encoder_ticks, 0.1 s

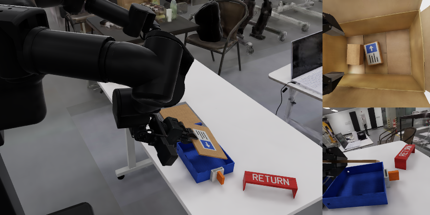R joints -94 -43 137 -123 110 -43 68, 444 -219 131, 87 -1 -49, -49 18 -86, 5. L joints -80 44 -101 -79 -1 40 -69, 525 327 117, 0 17 -99, -100 -2 0, 74. Camera 39 -869 761, 34 75 -56, 91 -42 0
979,1563,3611,647,3305,1559,2818,5,1134,2545,896,1150,2042,2499,1264,74

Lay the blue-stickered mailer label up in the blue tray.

993,1590,3613,654,3285,1523,2847,0,1134,2545,896,1150,2042,2499,1264,75
